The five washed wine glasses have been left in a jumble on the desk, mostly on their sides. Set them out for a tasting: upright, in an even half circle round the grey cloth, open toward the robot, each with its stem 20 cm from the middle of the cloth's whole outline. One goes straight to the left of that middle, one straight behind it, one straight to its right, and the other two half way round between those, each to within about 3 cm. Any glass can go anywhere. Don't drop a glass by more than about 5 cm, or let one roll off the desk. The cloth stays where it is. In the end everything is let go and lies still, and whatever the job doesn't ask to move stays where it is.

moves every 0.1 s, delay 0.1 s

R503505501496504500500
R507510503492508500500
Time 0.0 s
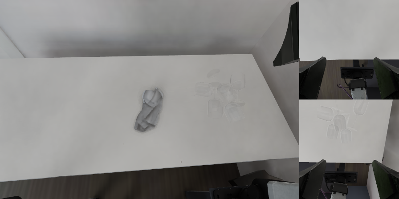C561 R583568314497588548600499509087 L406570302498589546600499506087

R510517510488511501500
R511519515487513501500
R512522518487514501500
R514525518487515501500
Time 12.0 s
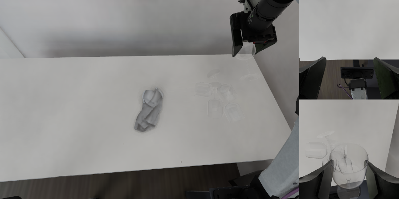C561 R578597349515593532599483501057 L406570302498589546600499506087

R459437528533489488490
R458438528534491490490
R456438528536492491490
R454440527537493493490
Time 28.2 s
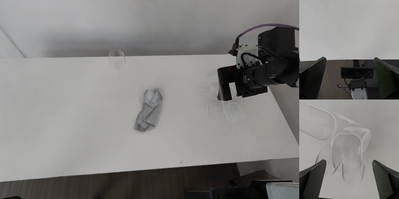C561 R574623323491590543597499523087 L406570302498589546600499506087

R498515495
R498514496
R498514497499502500500
R497513498
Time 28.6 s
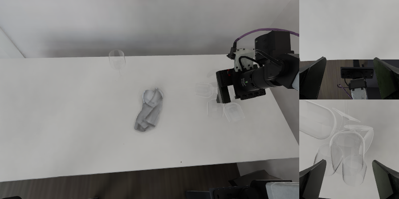C561 R574625322491591541597499523087 L406570302498589546600499506087

R498512498
R499508498499501500484
R499505499499500500484
R499505499499500500460
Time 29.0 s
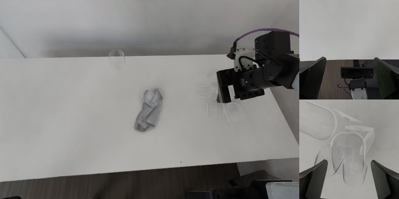C561 R574626322490591541597500523076 L406570302498589546600499506087

R500505499499501500460
R500504499499501499460
R500504499499501499460
R500504499499501499460
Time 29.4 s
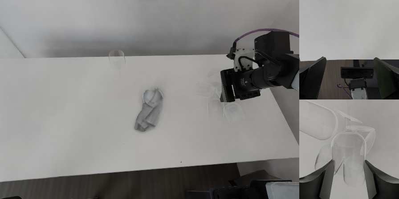C561 R574626322490591541597500523054 L406570302498589546600499506087

R500504499499501499460
R500504499
R500504499
R500504499
R500504499
R500504499
R500504499
R500504499
R500504499
R500504499
R500504498
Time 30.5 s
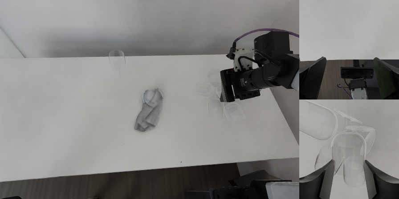C561 R574626322490591541597500523054 L406570302498589546600499506087

R500503498
R500503498
R500503498
R500496490497501500490
R500488483495501500490
R500479481494500500490
R501469480494500500490
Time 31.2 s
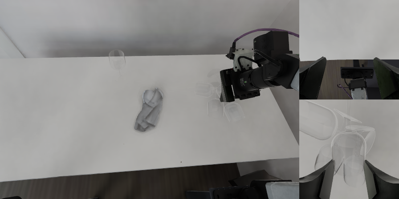C561 R574626322491591540597500523054 L406570302498589546600499506087

R500454488498500501490
R499442499504500501490
R499440507507500501490
R499445508508500501490
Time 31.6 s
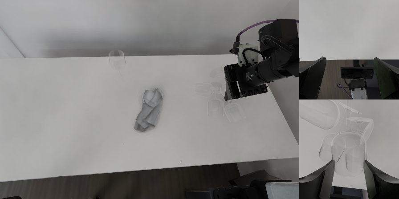C561 R574617321491593535597500523054 L406570302498589546600499506087

R499461501505500501490
R499474496503500501490
R499483494
R499484496503500501490
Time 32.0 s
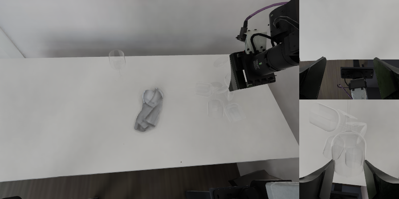C561 R574609323492592538597500523054 L406570302498589546600499506087

R499483498504500501490
R499483499504500501490
R499483500505499501490
R499483500505499501490
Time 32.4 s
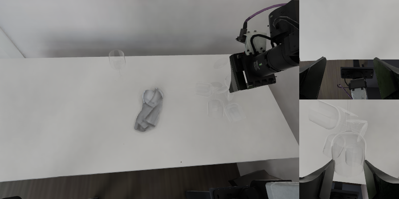C561 R574609322492593537597500523054 L406570302498589546600499506087

R499483501505499501490
R499483501505499501490
R499483501505500501490
R499482501505500501490
R499483501505499501490
R500485500504497497490
R502487500502494493490
R498486501502490491490
R494484502502486490490
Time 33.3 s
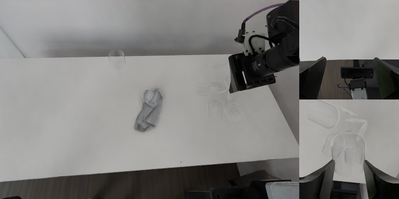C561 R574609322494593536597497524054 L406570302498589546600499506087

R488481503502482489490
R484478503503479489490
R481476504503477488490
R480476504504476488490
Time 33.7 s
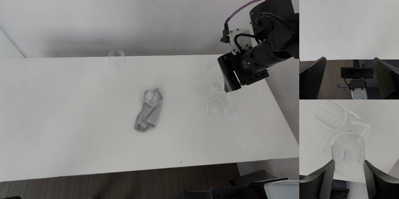C561 R568608323498594534591488540054 L406570302498589546600499506087

R479476505504476488490
R479476505504476488490
R478475505504476487490
R478475505504475487490
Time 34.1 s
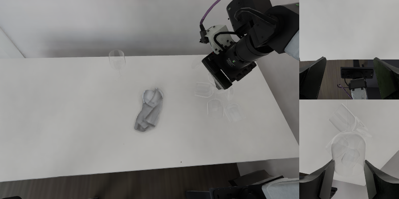C561 R559604325499593535577478560054 L406570302498589546600499506087

R478476504505475487490
R478476504505476487490
R478476504505476487490
R477476505505476487490
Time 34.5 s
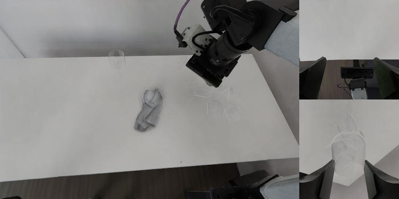C561 R549601326501593538557468576054 L406570302498589546600499506087

R477476504506476486490
R478477504506476486490
R477477503506477486490
R477476504506477486490
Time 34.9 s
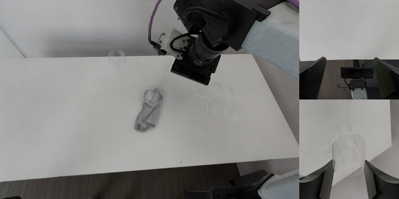C561 R539598327503591541533460586054 L406570302498589546600499506087

R477476504507477486490
R476476504507477485490
R476477504507477485490
R476477505507478484490
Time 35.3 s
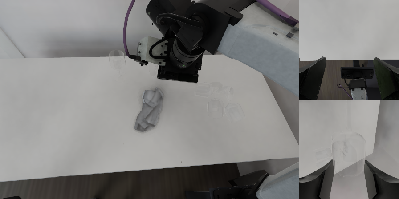C561 R528595328504589546507454588054 L406570302498589546600499506087

R476478504508478484490
R476477503508478484490
R476478502508478484490
R475477503508479484490
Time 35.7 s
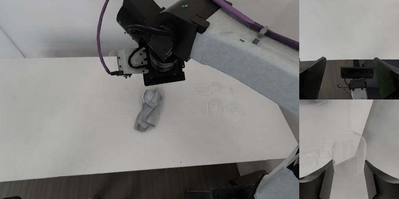C561 R517594329506586551481450585054 L406570302498589546600499506087

R475478503509479483490
R474479502509479482490
R474479501509479482490
R474478502509480482490
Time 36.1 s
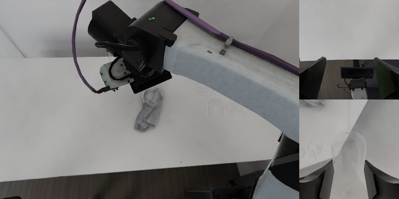C561 R506593329507582557456451575054 L406570302498589546600499506087

R474478502510480481490
R475479502510481480490
R474480500510481480490
R473481500510482480490
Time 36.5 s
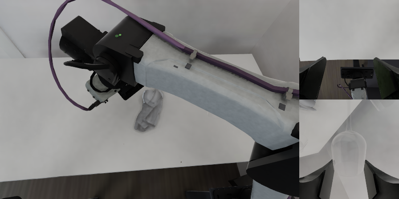C561 R495592328507576564435455561054 L406570302498589546600499506087

R474481499510482479490
R473481499511482479490
R472481499512483480490
R470481499513484481490
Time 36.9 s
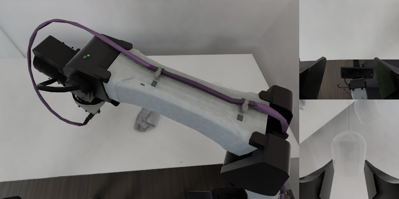C561 R484592326508570571418465544054 L406570302498589546600499506087

R467481499514485483490
R465482499515485484490
R466485497515485484490
R467486495515486483490
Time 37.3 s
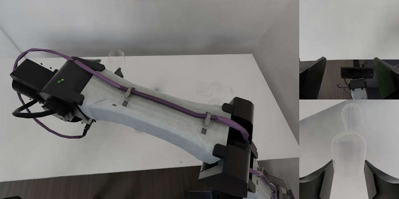C561 R473594324507563577406478527054 L406570302498589546600499506087

R466490494515487485490
R464493493515488487490
R475503495511492490490
R485508498508495493490
